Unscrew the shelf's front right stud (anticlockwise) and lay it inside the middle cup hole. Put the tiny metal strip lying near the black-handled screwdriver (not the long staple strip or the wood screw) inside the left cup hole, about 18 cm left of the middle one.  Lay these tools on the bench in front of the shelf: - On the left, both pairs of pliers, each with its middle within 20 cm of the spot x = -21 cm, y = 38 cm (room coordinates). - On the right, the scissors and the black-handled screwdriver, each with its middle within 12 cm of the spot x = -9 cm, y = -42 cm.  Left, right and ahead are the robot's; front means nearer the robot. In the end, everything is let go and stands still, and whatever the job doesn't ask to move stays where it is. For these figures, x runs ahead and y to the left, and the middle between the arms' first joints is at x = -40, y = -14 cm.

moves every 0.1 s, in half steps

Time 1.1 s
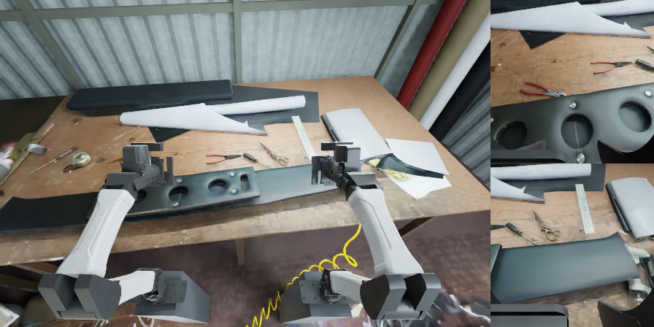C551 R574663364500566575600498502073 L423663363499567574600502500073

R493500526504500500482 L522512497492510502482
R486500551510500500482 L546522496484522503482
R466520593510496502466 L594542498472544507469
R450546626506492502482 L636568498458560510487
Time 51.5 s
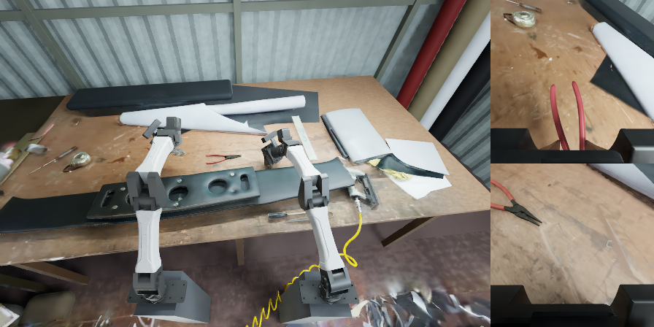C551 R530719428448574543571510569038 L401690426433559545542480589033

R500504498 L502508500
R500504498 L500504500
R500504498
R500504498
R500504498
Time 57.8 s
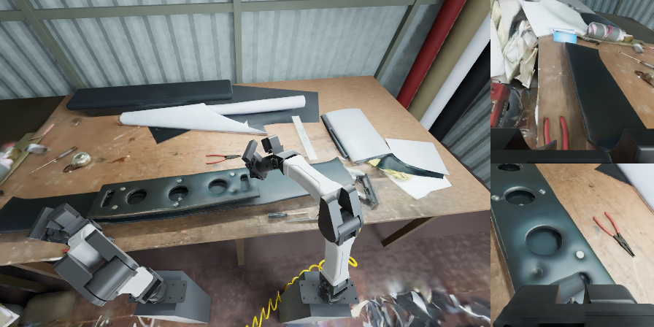C551 R504686378432568526530493595003 L335689323411542518510480597046

R406452360531448517497 L594468544496542506514
R404452360533448521497 L629512582484562497520
R404456358531448523497 L648542601474572491511
R414476368525452519497 L658562605466576489513
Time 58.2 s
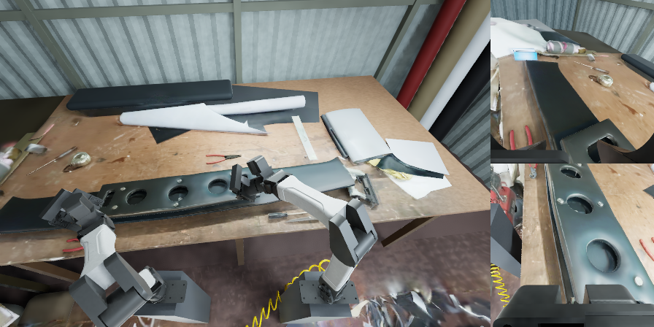C551 R491688352425565512504487599003 L351676340417529547542479588072

R423494381517458517497 L658566603462578490500
R447522422508470508497 L654564599464578494500
R468544453498482502497 L652554601466580501500
R481558485494490498497 L648546605470580505500
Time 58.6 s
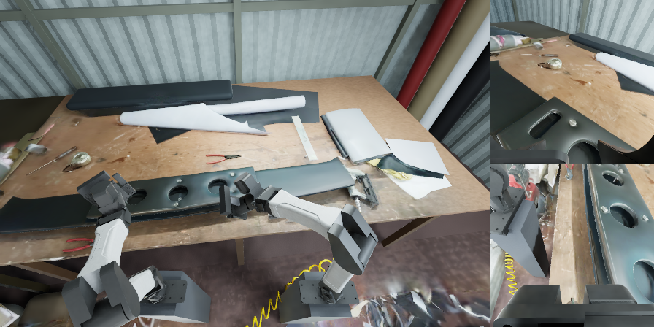C551 R483694338426567500488487598003 L375677360442532575576489564074

R490584500488496493497 L647542611472582507500
R496592500486496491497 L647542613475582511500
R496584500486496491497 L647538613479582513500
R494560502490496496497 L647536613483584513500
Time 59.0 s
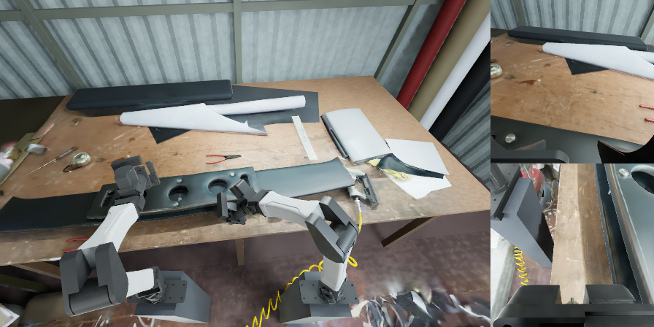C551 R484708337432573494487497599003 L395679377472536589595497532074

R490544504494496500497 L645534612487584513500
R486526507496498504497 L645536610489586516500
R483514511500498506497 L647542609491586516500
R481504513502498508497 L650550605491588514500
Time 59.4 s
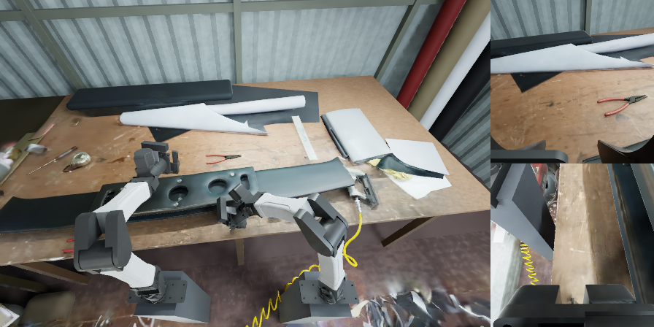C551 R485718335438578488487504599003 L420679401513536592599505484074

R479496515502498510497 L650556599491588514500
R477488517503498512497 L648564593489588514500
R477484517505498514497 L647574582485588513500
R477484515505498514497 L639586570481582511500
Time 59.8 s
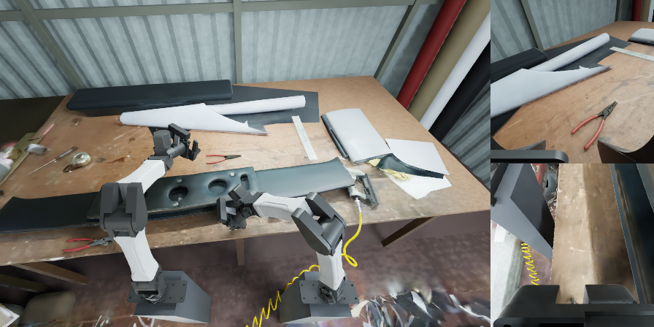C551 R485719335438578488487505599003 L442678423548532582582516446074

R479484515505498512497 L630598560475578511500
R479484513503498512497 L610604545474566509500
R481484513503498512497 L595606534472556509500
R481484511503498512497 L569620517468540507500
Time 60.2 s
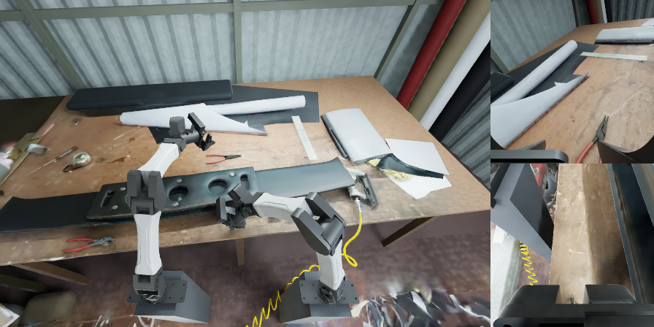C551 R484719336437577488486504599003 L457679437568532566563522425074

R484486509502498510497 L552632512466528507500
R490490508502498506497 L530654493462518504500
R496492506 L517670483460510504500
R500496504 L507664468458506504500
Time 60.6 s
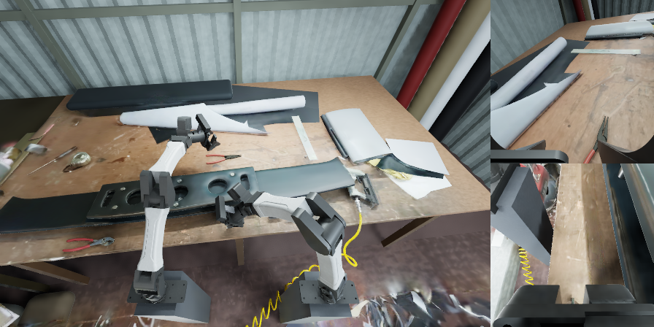C551 R482717337434574488485502599003 L463689443574535558554521418074

R504500502 L505646466462504502500
R504502500 L505614466468504503500
L505594468472504501500
L505590468472504501500
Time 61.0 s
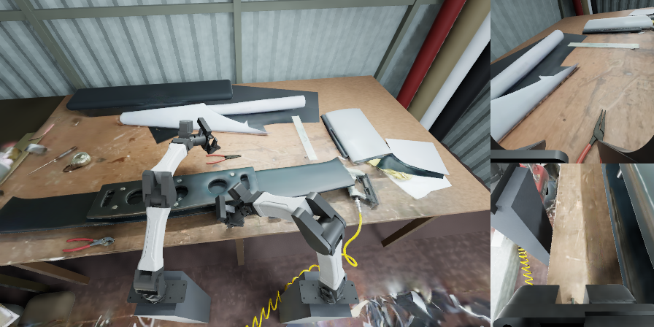C551 R482717337434574489485502599003 L463694443574537556553519417074

L505590468472502503500
L503590470472502503500
L503592470472502503500
L503588470472502503500
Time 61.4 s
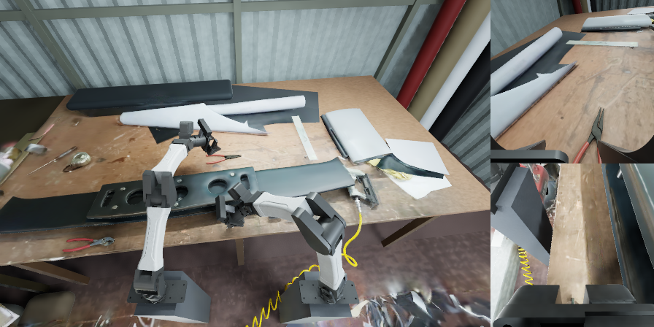C551 R482717337434574489485502599003 L463696442574538555553517417074

L503574474476502501500
L503546480484502501500
L503514488494500500500
L502492498
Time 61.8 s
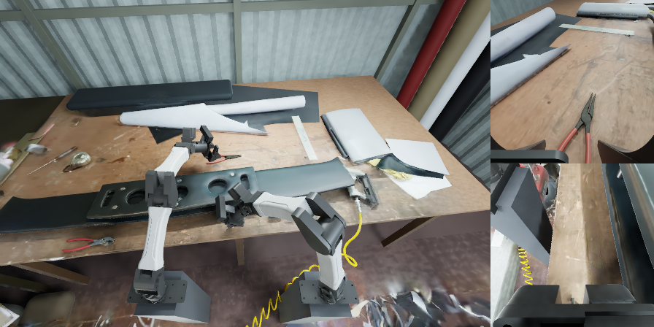C551 R482717337434574489485502599003 L463708438574546549552506415074

L502482504
L501468512508500498500
L499464514510500498500
L499464514510500498500
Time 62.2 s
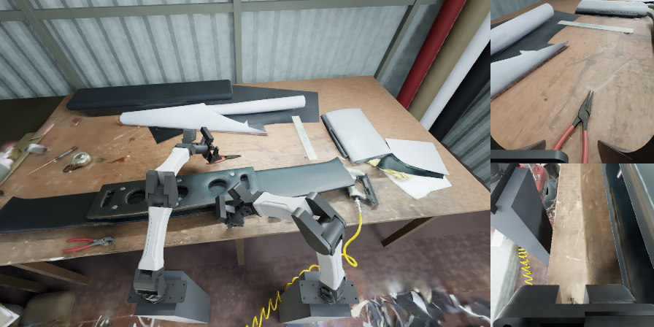C551 R482717337434574489485502599003 L464710437574547548552505415074

L499466512510500498500
L499468512508500498500
L500472510508500498500
L500474510508500498500
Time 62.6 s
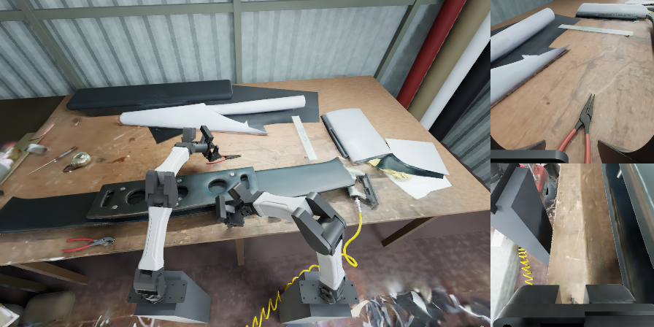C551 R482717337434574489485502599003 L464707438575545549552507415074

L498486504
L498490502
L498490502
L498492500
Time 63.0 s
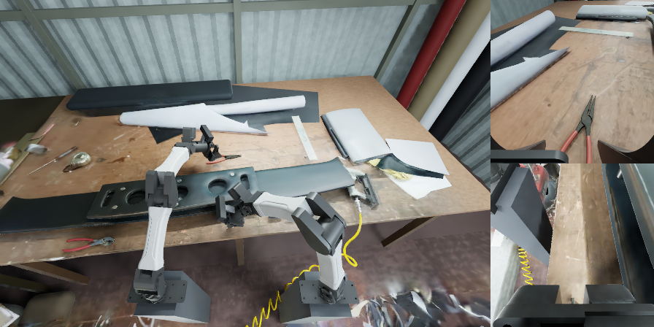C551 R482717337434574489485502599003 L464707439575544549551508415074

L498494500
L498494498
hold
L500506496
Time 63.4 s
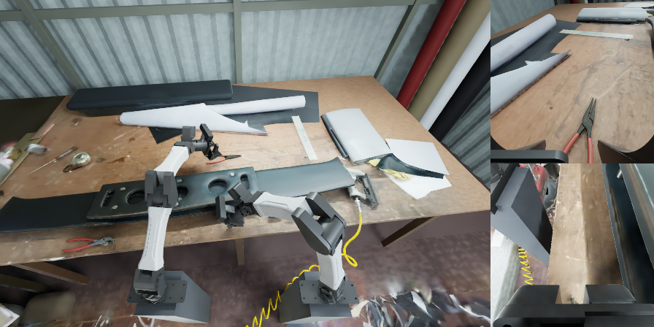C551 R482717337434574489485502599003 L464704439575543550551510415074

L500512496
L500514496
L500512496
L500512498
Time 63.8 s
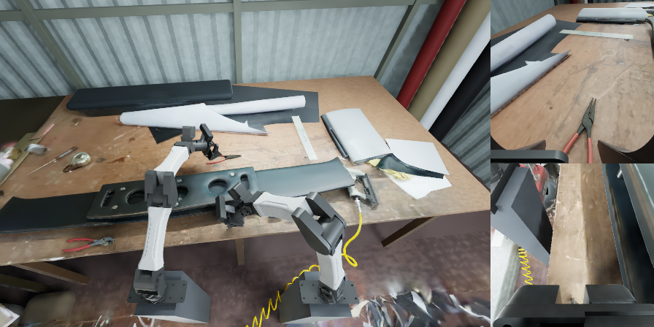C551 R482717337434574489485502599003 L464704439575543550551510415074

L498512498
L498508498
L500508498
R500498500500500500516 L512518507
R500498500500500500516 L523526513498498498500
R500496500500500500514 L525550513496498498500
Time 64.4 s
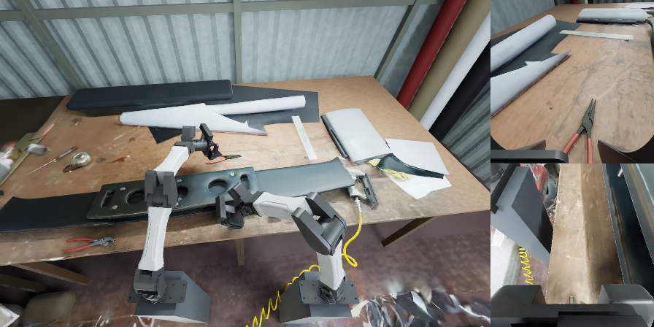C551 R482717337434574488485502599021 L464704439575543550552510415074

R500496500 L530578511492500498500
R500486502504500502500 L522596507490500500500
R498476502506500504500 L512600503486498501500
R498442502511502513500 L504582502488498501500
